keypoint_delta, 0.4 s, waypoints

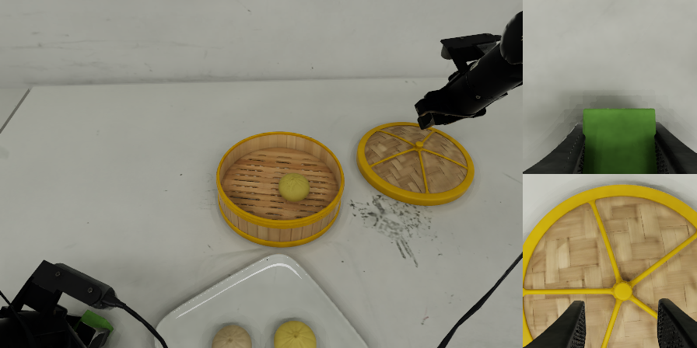R 292 403 514, -13 88 45, 96 0 28, 37. L -235 503 196, 21 86 45, 90 0 -43, 31. Camera 526, -1 72 69, 100 1 0

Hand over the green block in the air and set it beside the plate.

R500500500505501501497501499 L500500500526501487473501511
